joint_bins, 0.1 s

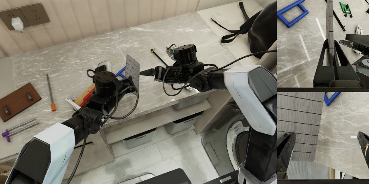R joints 10 115 -69 -10 28 39, 467 -167 96, 58 60 -55, 2 -69 -73, 94. L joints -43 131 -95 -17 1 -35, 465 -79 124, 67 -62 -41, -34 -75 57, 5. Camera 81 10 675, 49 -16 -85, -31 -95 0

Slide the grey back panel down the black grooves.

129 129 132 117 131 129 238 131 123 127 134 123 134 0
